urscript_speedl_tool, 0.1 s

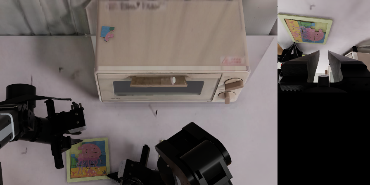R -66 1100 262, -92 34 19, -20 0 -98, 0. L -151 1046 347, 61 79 13, -22 1 98, 19. Camera 1112, 0 91 41, 100 0 0

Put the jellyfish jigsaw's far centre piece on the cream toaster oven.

speedl(in_tool([0.000, 0.000, 0.000, 0.00, 0.00, 0.00]), a=5) # right
rq_move(255) # right
speedl(in_tool([0.060, -0.019, 0.039, 0.20, -0.02, 0.26]), a=5) # left
rq_move(194) # left
